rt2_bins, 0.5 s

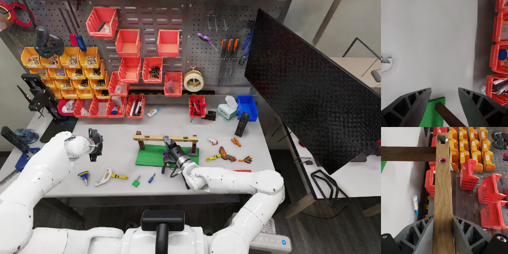R 527 49 171, 79 62 -5, 3 5 100, 22. L 461 358 201, 57 1 -82, 82 3 57, 33. Camera -81 -61 1046, 62 -2 -78, 0 -100 3

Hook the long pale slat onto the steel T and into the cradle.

0 128 128 121 139 127 127 255 128 128 128 128 128 128 148
